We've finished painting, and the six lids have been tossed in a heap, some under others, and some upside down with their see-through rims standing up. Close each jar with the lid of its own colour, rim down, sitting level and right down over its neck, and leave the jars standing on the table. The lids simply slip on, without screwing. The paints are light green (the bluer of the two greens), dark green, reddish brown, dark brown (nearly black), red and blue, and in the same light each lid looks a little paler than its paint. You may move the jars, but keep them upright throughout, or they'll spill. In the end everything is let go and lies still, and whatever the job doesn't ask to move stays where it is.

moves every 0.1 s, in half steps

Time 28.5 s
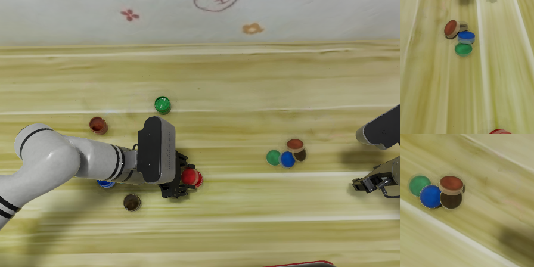C577 R582698275496600507585500552045e601647230 L497702275556583500501500400035e417631235

hold
hold
L502508502500500500505
L500516500502500502500
L500516500
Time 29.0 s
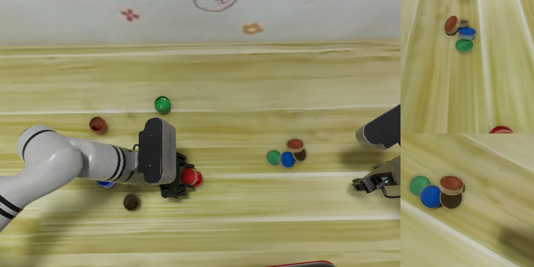C577 R582698275496600507585500552045e601647230 L497704275555583501501501400035e417632234

L504512498
L508508501
L510504501
L514502501500500506500
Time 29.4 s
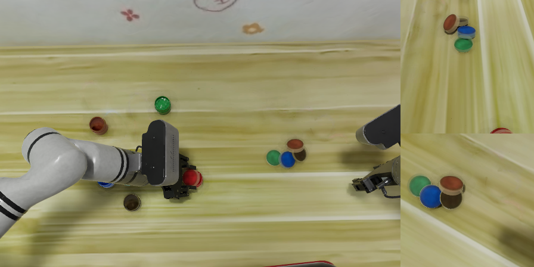C577 R582698275496600507585500552045e601647230 L498706275554584501502500400035e419632235

L514502501499500514500
L516500499502504524500
L514502501501504532500
L516500501503504534500
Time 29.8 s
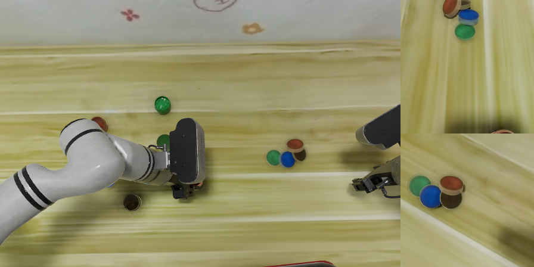C577 R582698275496600507585500552045e601647230 L499707275537593501503499400035e426630245

L516500501503504534500
L516502501501506534500
L514504503501506534500
L512502501500504520500
